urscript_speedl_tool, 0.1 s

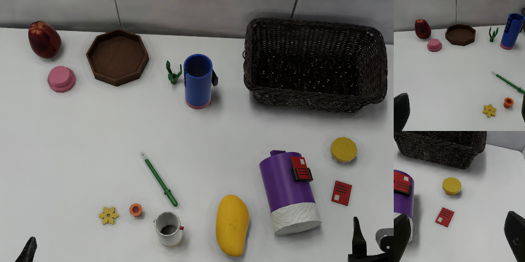R 300 747 177, 5 50 87, 98 -19 5, 88. L -286 682 140, 22 45 87, 97 -4 -22, 100. Camera 951, 0 91 41, 100 0 0

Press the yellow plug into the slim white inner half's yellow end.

speedl(in_tool([0.054, 0.008, 0.135, 0.19, -0.41, 0.02]), a=5) # right
rq_move(56) # right
speedl(in_tool([-0.015, 0.088, 0.043, -0.47, -0.07, -0.02]), a=5) # left
rq_move(18) # left
